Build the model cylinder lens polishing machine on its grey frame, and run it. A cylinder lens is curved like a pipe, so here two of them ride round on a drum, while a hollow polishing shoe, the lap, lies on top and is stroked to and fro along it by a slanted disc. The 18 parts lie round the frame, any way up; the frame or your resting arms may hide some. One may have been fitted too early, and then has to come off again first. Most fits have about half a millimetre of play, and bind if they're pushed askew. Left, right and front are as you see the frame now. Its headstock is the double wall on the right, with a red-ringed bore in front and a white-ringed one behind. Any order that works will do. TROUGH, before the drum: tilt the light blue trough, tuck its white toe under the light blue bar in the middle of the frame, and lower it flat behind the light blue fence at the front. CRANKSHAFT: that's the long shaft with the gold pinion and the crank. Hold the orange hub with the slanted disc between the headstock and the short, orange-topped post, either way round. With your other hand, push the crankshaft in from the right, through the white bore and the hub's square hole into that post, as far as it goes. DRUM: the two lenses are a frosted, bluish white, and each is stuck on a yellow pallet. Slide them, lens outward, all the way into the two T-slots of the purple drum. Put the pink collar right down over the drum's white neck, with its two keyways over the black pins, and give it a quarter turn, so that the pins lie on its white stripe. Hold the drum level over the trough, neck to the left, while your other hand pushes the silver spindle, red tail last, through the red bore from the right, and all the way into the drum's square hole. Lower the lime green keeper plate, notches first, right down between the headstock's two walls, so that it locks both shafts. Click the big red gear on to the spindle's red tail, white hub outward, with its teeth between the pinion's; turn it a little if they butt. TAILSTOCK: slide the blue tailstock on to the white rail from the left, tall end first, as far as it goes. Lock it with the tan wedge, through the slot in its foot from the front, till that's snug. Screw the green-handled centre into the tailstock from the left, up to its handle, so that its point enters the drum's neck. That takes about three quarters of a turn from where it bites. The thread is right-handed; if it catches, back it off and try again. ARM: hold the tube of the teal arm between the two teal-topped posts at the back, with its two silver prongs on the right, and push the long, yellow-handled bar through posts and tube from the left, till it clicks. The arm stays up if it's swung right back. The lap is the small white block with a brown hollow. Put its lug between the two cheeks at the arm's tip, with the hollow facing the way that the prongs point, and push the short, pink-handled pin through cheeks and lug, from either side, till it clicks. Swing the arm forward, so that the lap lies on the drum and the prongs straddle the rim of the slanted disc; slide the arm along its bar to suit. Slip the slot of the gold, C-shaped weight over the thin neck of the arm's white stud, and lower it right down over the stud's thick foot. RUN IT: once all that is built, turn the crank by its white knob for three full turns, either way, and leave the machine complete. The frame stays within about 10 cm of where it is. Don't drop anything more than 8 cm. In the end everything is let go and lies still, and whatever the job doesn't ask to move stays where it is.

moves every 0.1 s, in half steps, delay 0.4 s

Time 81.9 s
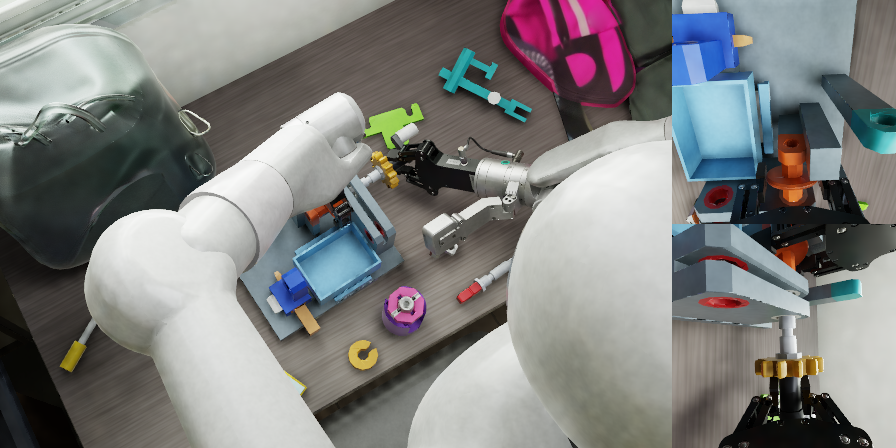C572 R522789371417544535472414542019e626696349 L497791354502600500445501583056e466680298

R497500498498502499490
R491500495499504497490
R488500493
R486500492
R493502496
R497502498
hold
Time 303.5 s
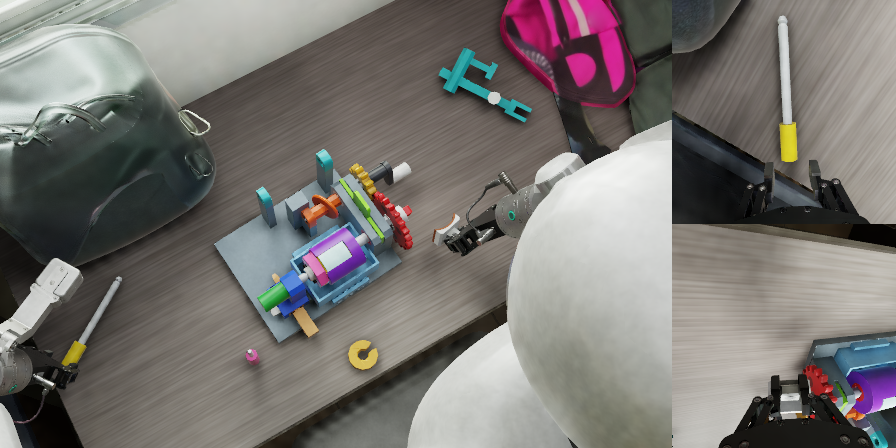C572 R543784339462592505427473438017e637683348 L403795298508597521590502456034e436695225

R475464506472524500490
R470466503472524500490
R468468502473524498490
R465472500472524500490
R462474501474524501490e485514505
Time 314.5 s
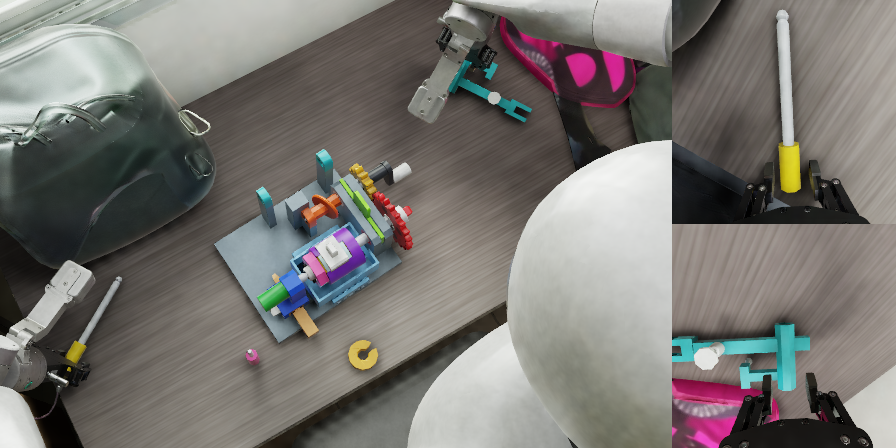C572 R551790414506597523412494548032e604685360 L404805300509597521590501457034e439701231

L500500500500500500478
L502500501500500500483
L500500500500500500483
L500500500500500500483
hold
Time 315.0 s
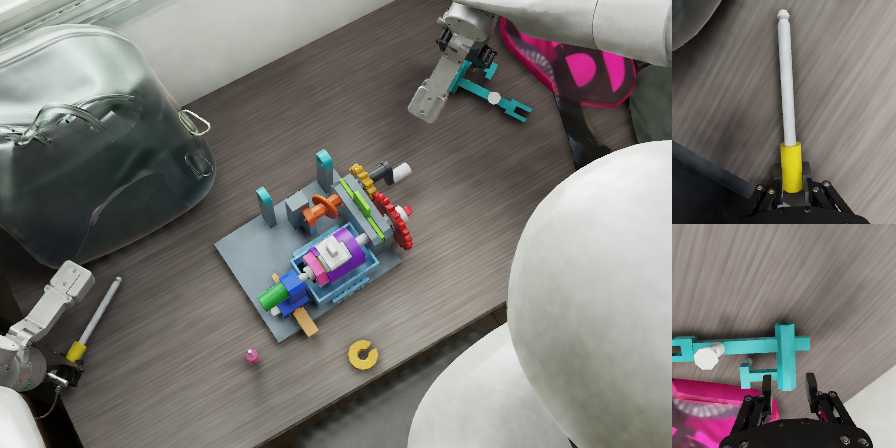C572 R551790414506597523412494548032e604685360 L403805300509597521590501457018e439701231

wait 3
R502516501
R502530504
R503534502
R502522501
R502518501
R501518503
R501518503
R501514503
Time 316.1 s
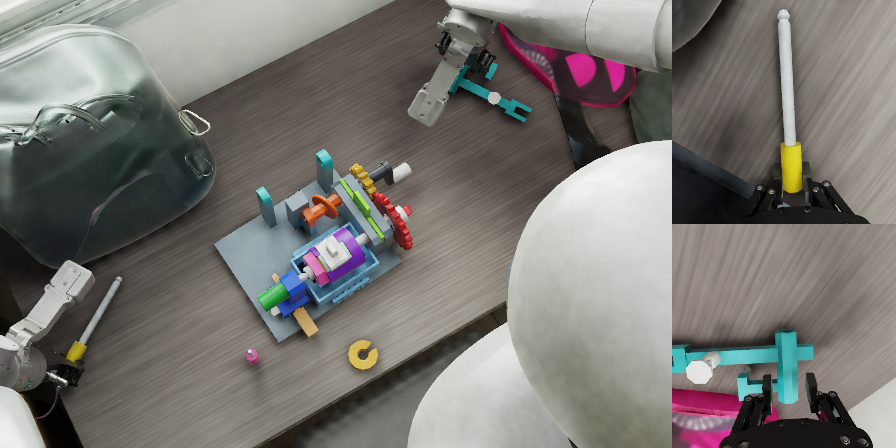C572 R551795415506597523412494548032e602688359 L403805300509597521590501457018e439701231

R501514503
R502514501
R502512501
R502508501
hold
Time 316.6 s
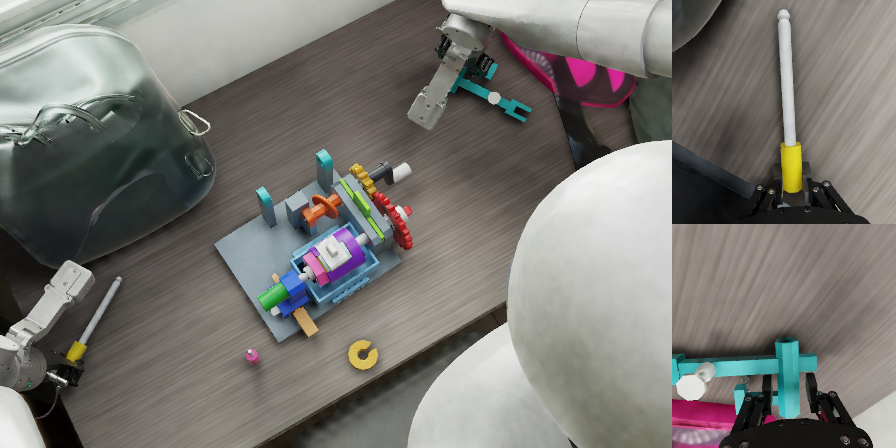C572 R551799416506597523412494548032e600690358 L403805300509597521590501457018e439701231

hold
hold
hold
R500500500499500502468
R500500500499500502468
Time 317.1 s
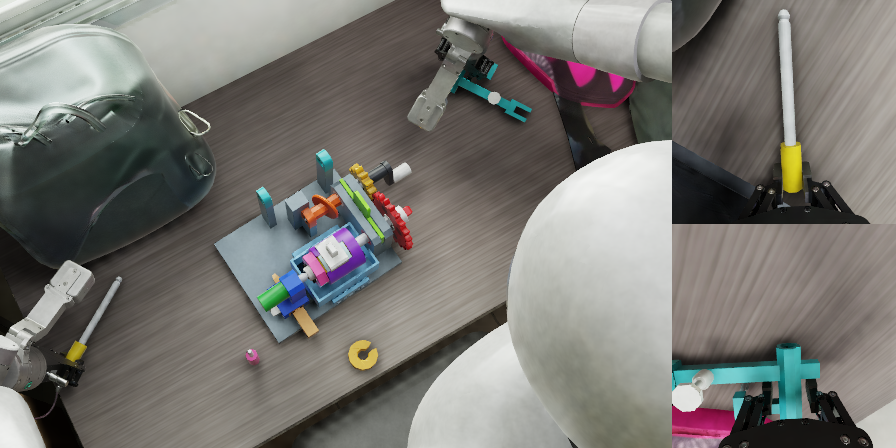C572 R551801416506597523412494548032e599691358 L403805300509597521590501457018e439701231

R502498501500500500479
R500498500500500500481
R500498500500500500481
R500498500500500500481
hold
hold
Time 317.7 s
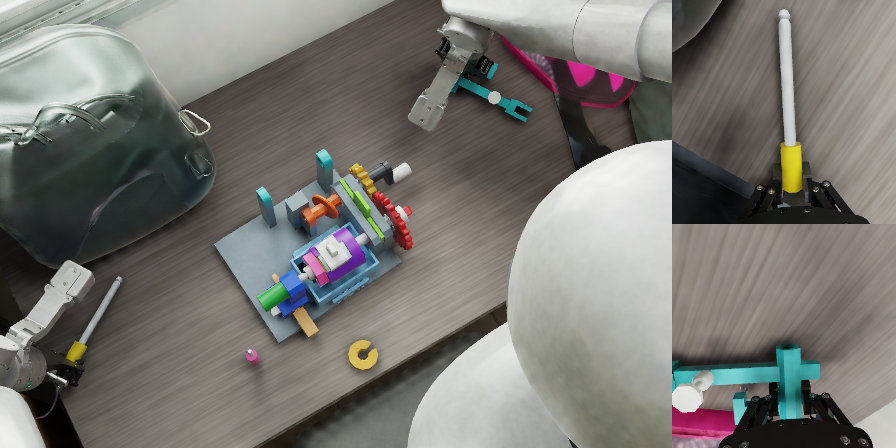C572 R551800416506597523412494547020e600689359 L403805300509597521590501457018e438700230

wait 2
R500472500 L500472500
R500444500 L500444500
R491412499495506504490 L513432514508508510490
R485396494490512508490 L527438530518516517490
R472406488492512509490 L541458529518518517490
R467426481493510508490 L537470524514514515490
R461438472493508508490 L539476525514514513490
R474458485497504505490 L525484517509510508490
R468468479495506504490 L527488518508510510490
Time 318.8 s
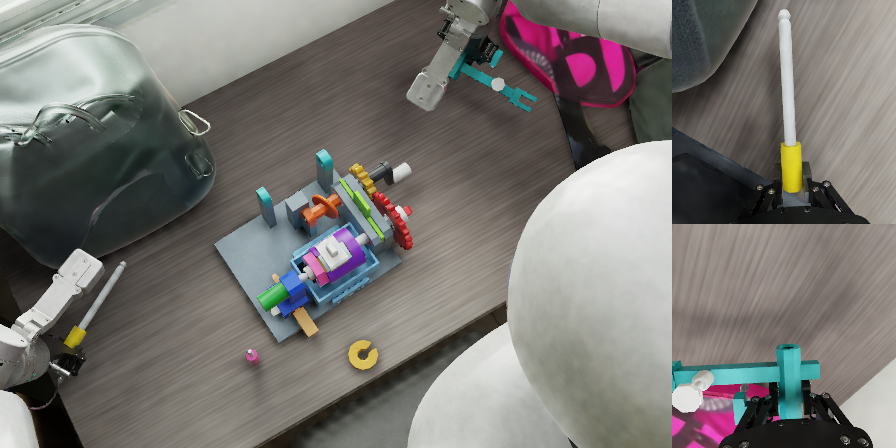C572 R549782413504598517416495553020e605682360 L407792304501596529585514450018e437694222

R458468464493508505490 L530484527511512513490
R444462458493508508490e484474507 L540482530514514513490
R462474471494504506490e487472506 L527490518509508508490
R461478475497504505490 L528492516508510510490
R452480463494506506490 L531488525513512514490
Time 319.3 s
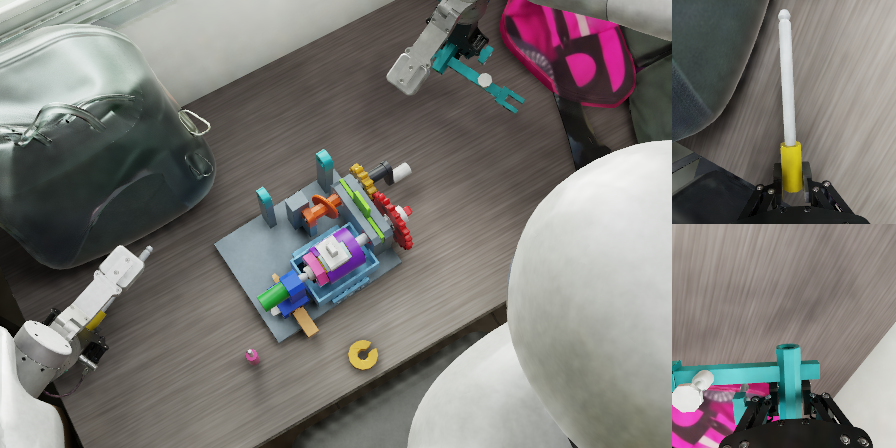C572 R541771406501599511420494560020e606677361 L415787311495592539578528443018e437692216

R440480451491506507490 L541488529514514513490
R458486469495504504490 L529494514508510507490
R459492467495504504490e475482504 L528494519508510510490e509512493
R449492456493508505490e470482503 L533490526513512514490e510516494
R441488454494508506490 L546490532514514513490
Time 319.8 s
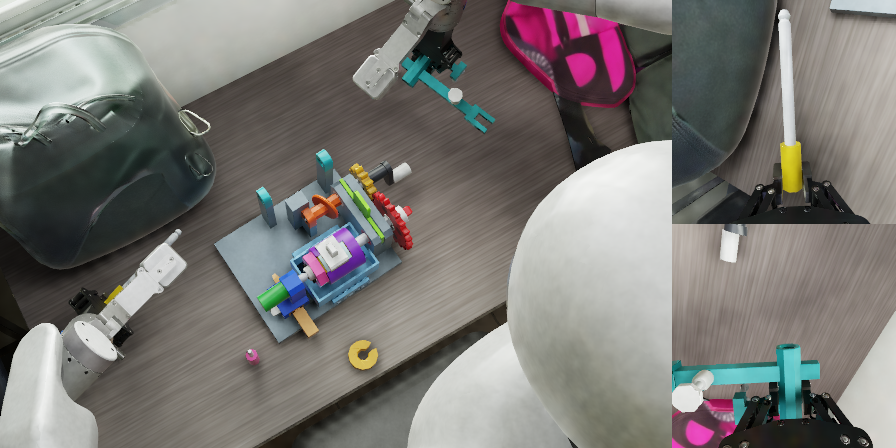C572 R530765397497600505424494565020e602674362 L423784318489586549568543440018e438692214

R456492468497504505490 L530494520509508508490
R457500466495504504490 L530494520509508508490
R449502456493508505490 L534492525512512512490
R438502448491508507490e463500499 L545492531514514513490
R460502465495504504490e472492500 L533496519509510508490
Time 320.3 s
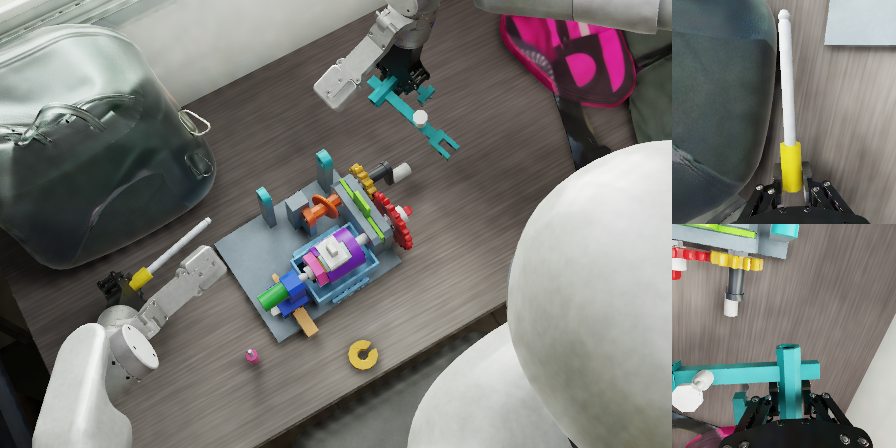C572 R519763388493600501429494570020e596672363 L430781323486580558557554439018e439694214

R462504471496504502490 L529496517508508507490
R451508462494508506490 L527492521508510510490
R440512449491508507490 L536492526510512511490
R461510463494504503490 L525496517508508507490
R460514465494506506490 L513500505
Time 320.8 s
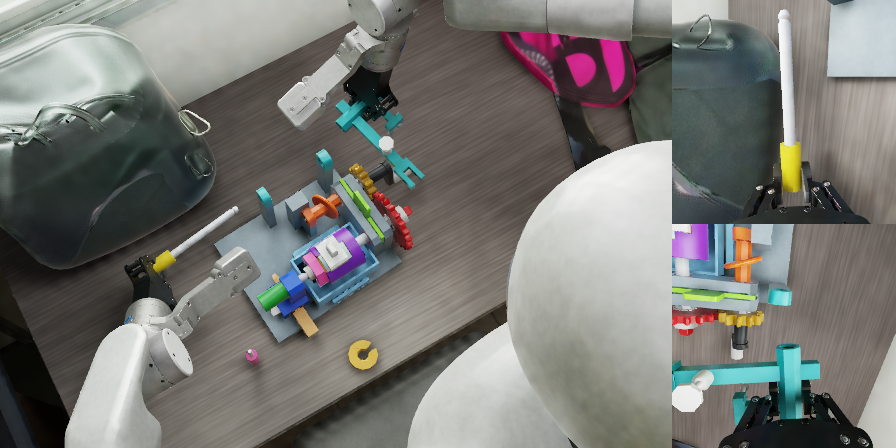C572 R509763379489599496434496575020e590674362 L437779329484573567546566440018e440697214

R455518462494508506490
R455522455493506505490
R459518462493506505490
R477510480496504502490
R483514485497502501490
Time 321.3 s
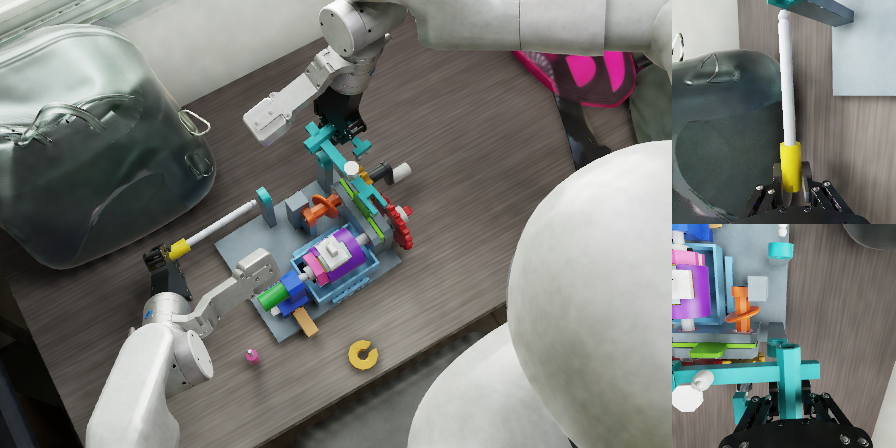C572 R497766369484598491439497579020e584677361 L441778333484569571539570441018e441699215

R484518488496504502490
R483520485496504502490
R486518487
R488514488498502503490
R490512489
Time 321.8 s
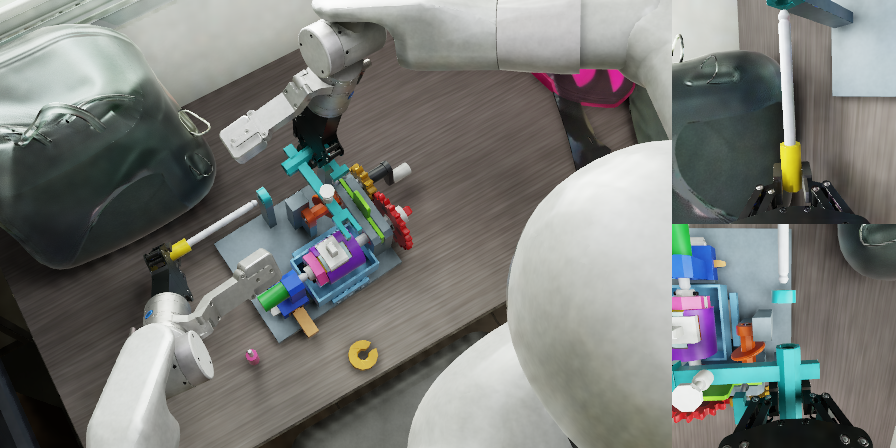C572 R491769363481597488442499581020e579682359 L442778333484568571539571441018e441699215

R492510490497502501490
R491510492
R489510491497502501490
R492508493
R496504495
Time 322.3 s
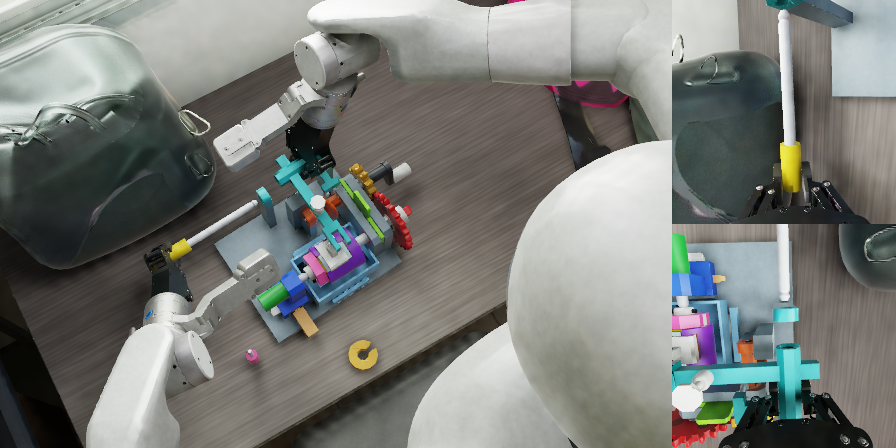C572 R488772361480597487443499582020e578684358 L442778333484568571539571441018e441699215

hold
hold
hold
R497508498
R497514498
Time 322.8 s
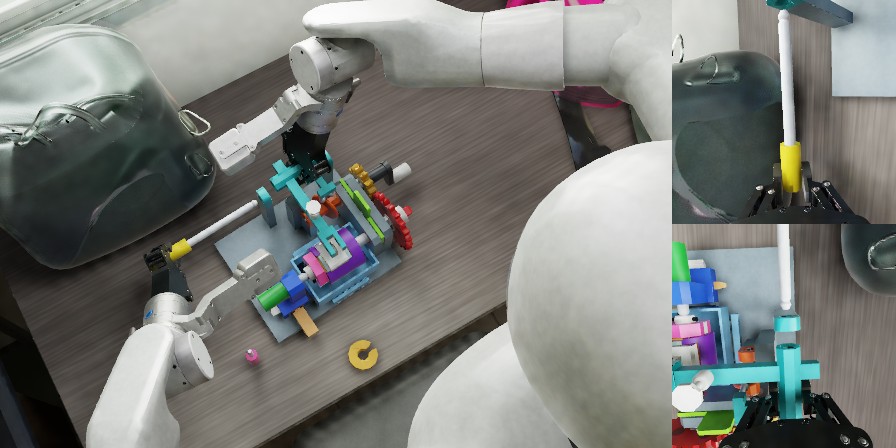C572 R487774360479597486444500583020e576686357 L442778333484568571539571441018e441699215

R498512499
R500512500
R500514500
R501514498
R501514498
R502516501
R502514501
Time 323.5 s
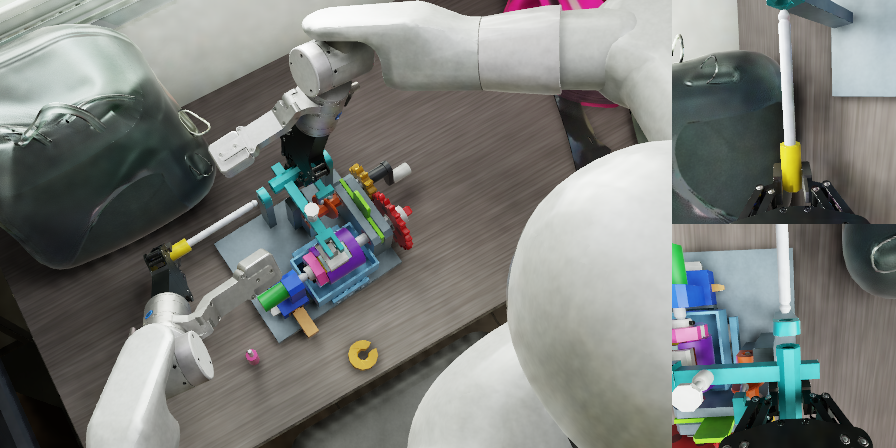C572 R487776360479597486444500583020e576687356 L442778333484568571539571441018e441699215

R503512499
R501506498
hold
hold
hold
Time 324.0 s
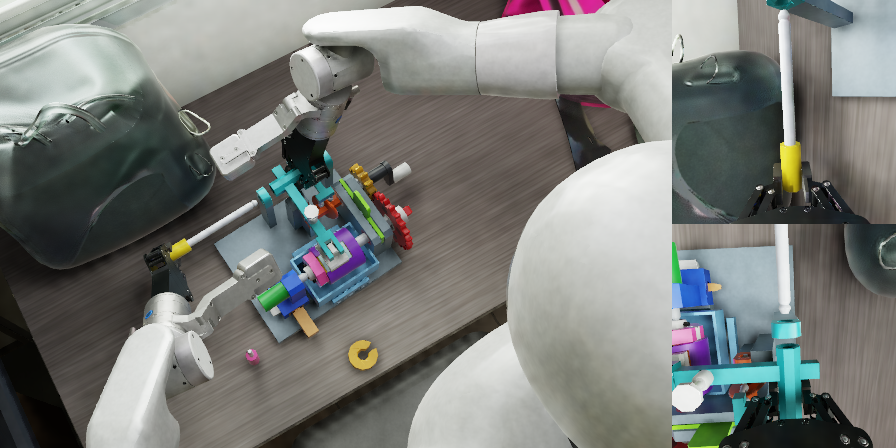C572 R487778360479597486445500583020e576688356 L442778333484568571539571441018e441699215

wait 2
R500500500501500503490 L505500503498500499490
L510500506
R500498500498500503490 L513498510498500496490
L512498507
L509498508
L511500509
L509500508
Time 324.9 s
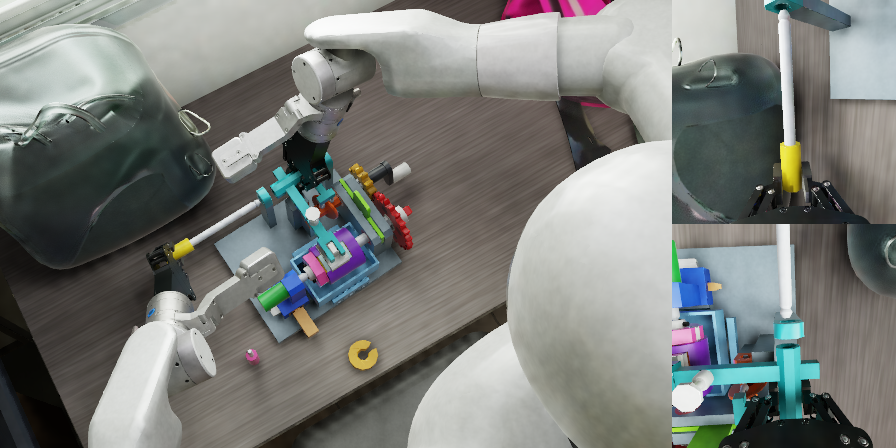C572 R487779360478596486444499583020e576688356 L443779333485570570540569440018e441699216

L507500504
hold
hold
hold
hold
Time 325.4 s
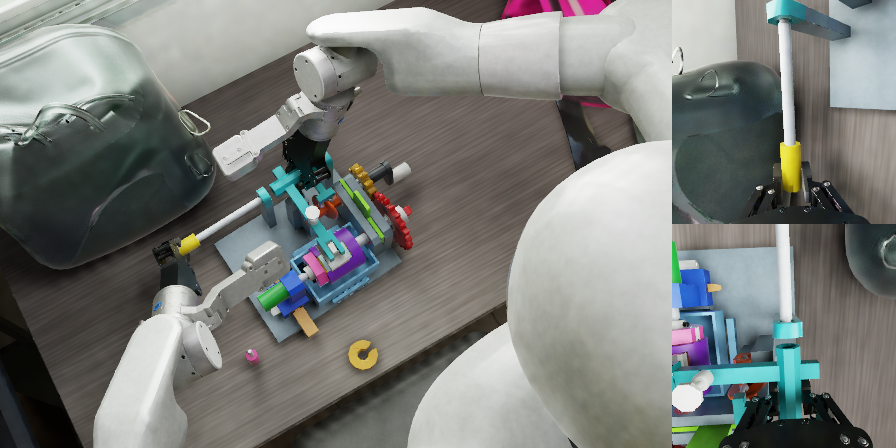C572 R487779360477596486444499583020e577689356 L445778334485570570540569440018e441700217

hold
L509500505
L514500508
L514500508
L511500509
L509500508
L510500506
L510500506
L507500504
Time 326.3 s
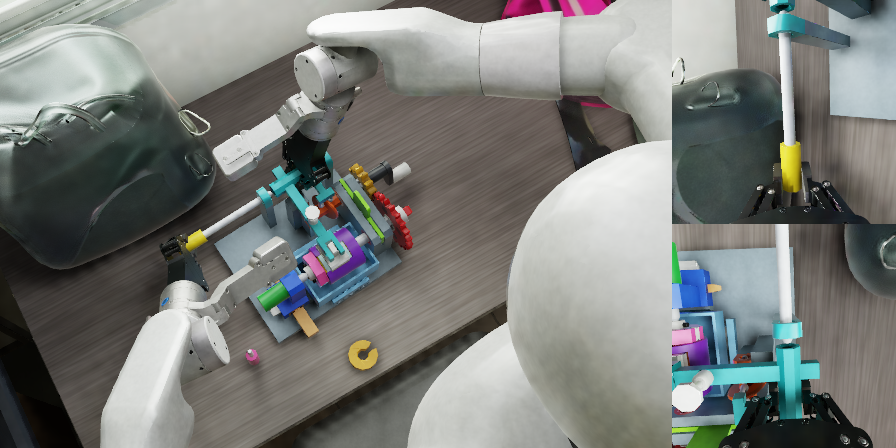C572 R487779360477596485444499583020e577689356 L448778336485570570540569440018e442702218

hold
hold
hold
hold
L507500504499502497490
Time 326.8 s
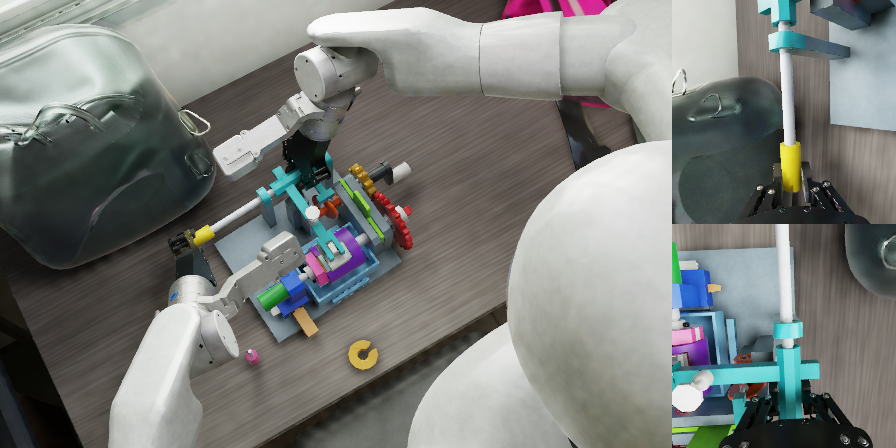C572 R487779360477596485444499583020e577689356 L450778338485570570540569440018e442703220

L516500509500504496490
L526500515
L531500518
L533500519
L533500519
L535500520
L535500520
